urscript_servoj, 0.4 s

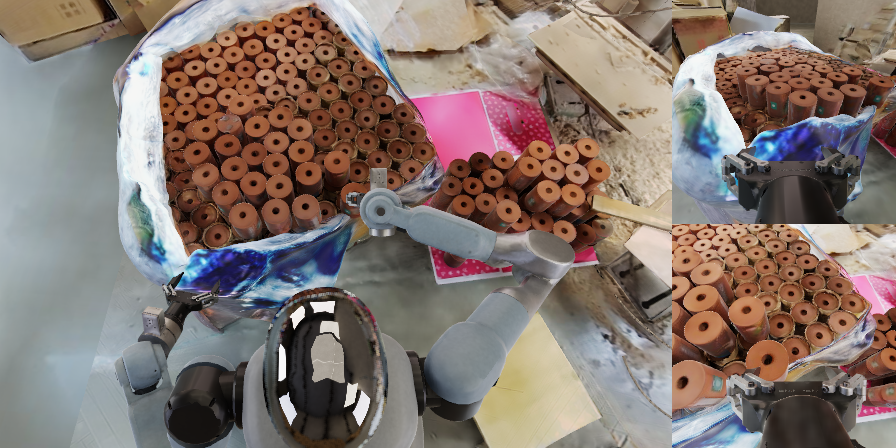R joints 3 44 -46 115 127 -19 81, 511 -145 561, 50 -3 -87, -6 -100 0, 101. L joints 107 -79 -73 -135 -16 34 42, 301 335 570, 79 -22 -58, -25 -97 2, 104. Camera 13 -11 1653, 36 -2 -93, -6 -100 0
servoj([0.0589, 0.7629, -0.7988, 1.9990, 2.2243, -0.3324, 1.4181]) # right
rq_move(7) # right
servoj([1.8704, -1.3807, -1.2701, -2.3505, -0.2858, 0.5990, 0.7346]) # left
rq_move(0) # left

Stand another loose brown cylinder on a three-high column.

servoj([0.1347, 0.8275, -0.8950, 1.9734, 2.2422, -0.2634, 1.4186]) # right
rq_move(4) # right
